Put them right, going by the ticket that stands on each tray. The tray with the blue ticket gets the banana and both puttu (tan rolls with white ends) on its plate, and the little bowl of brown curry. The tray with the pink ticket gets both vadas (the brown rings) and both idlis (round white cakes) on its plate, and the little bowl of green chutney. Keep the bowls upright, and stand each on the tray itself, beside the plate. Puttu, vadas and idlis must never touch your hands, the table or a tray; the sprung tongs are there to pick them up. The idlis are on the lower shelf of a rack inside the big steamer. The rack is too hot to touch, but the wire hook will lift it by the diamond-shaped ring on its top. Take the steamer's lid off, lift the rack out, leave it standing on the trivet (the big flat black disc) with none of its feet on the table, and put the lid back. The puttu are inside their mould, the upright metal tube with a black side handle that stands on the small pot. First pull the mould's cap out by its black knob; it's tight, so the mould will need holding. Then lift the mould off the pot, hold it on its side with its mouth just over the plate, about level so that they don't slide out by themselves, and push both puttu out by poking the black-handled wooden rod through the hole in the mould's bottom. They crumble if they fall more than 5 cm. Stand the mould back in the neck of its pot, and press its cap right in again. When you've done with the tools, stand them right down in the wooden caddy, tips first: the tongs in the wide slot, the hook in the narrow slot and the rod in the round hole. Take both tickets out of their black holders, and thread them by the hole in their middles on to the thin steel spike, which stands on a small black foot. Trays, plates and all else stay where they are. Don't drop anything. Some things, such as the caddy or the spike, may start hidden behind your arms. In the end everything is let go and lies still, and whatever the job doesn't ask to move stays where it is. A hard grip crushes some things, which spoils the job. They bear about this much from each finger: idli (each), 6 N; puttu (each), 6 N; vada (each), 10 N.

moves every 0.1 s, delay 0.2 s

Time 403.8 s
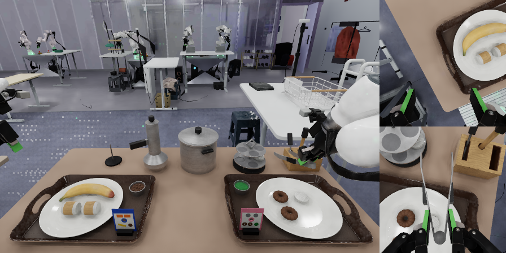C525 R598606399488588547595498530033e622510262 L362581385509598518590500456089e384506258

R509520519499475501500e516505534
R506515513499482501500e509504525
R504510509499489501500
R500504503499495500500
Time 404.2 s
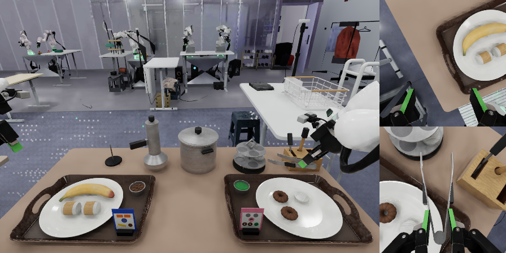C525 R602614406472588539580499560033e629512274 L362581385509598518590500456089e384506258

R499502500
hold
hold
hold
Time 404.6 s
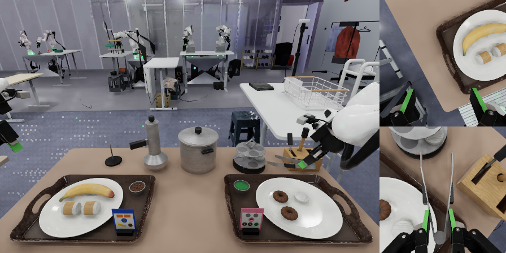C525 R603615407471588537577499564033e630512278 L362581385509598518590500456089e384506258

hold
R496502503
R493504506
R487506514500499501500
R484507519
R483505521
R486504519
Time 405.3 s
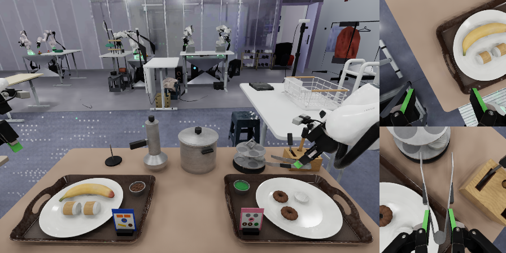C525 R598617411469588536576501564033e628512282 L362581385509598518590500456089e384506258

R490504515
R492504512
R495503509
R496502507
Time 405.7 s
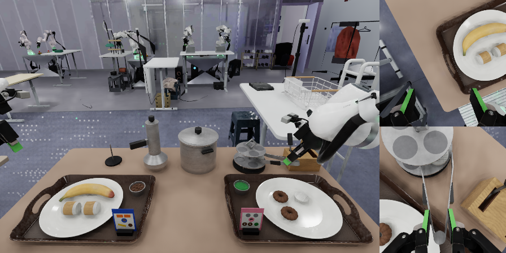C525 R592618417469588536576500564033e624512290 L362581385509598518590500456089e384506258

R499501504500500499493
R500501501501500500493
R501500501501500500494
hold
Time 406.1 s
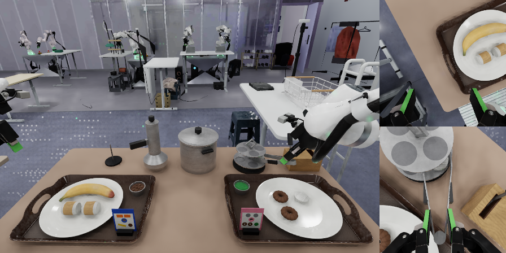C525 R591619419469588536576500565028e623512292 L362581385509598518590500456089e384506258

hold
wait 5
R500498499
R501497498
R506495493
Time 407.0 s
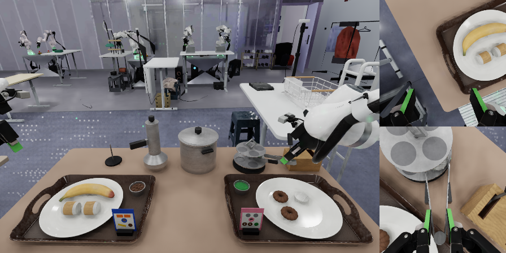C525 R591618419469588537576500565028e623512291 L362581385509598518590500456089e384506258

R510496487
R514497483
R513499483
R509499488
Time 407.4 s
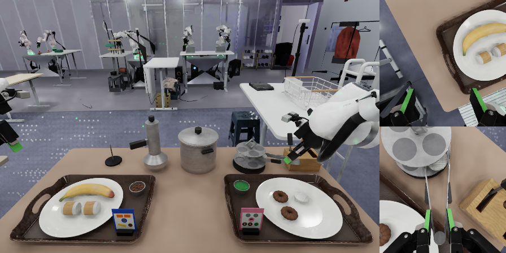C525 R595617415469588537576500564028e625512288 L362581385509598518590500456089e384506258

R507498490
R506497491
R507497491
R505498492
